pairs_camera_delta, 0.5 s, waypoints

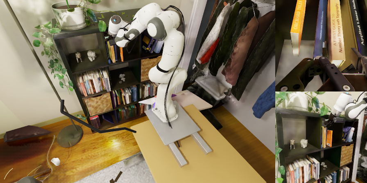R -233 -465 1349, -25 8 97, -92 29 -26, 44. Camera 1211, 0 -71 -70

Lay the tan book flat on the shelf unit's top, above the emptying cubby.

position x=-10 y=+2 z=+41 rotation rx=-0.9 ry=-0.4 rz=+1.5 grip=-1
